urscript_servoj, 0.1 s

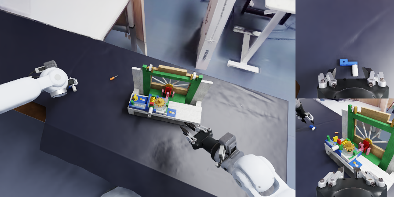R joints 16 13 -64 120 72 -22 -14, 460 -111 186, 48 66 -57, 81 -58 1, 24. L joints -35 -22 91 -92 -144 7 -60, 531 504 60, 34 36 -87, 68 -73 -4, 68. Camera 198 -45 898, 42 14 -90, 31 -95 0
servoj([0.2813, 0.2273, -1.1190, 2.0971, 1.2603, -0.3756, -0.2472]) # right
rq_move(186) # right
servoj([-0.6174, -0.3886, 1.5839, -1.6007, -2.5193, 0.1230, -1.0410]) # left
rq_move(61) # left

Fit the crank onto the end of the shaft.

rq_move(187) # right
servoj([-0.5970, -0.4000, 1.5853, -1.5763, -2.5133, 0.1224, -1.0191]) # left
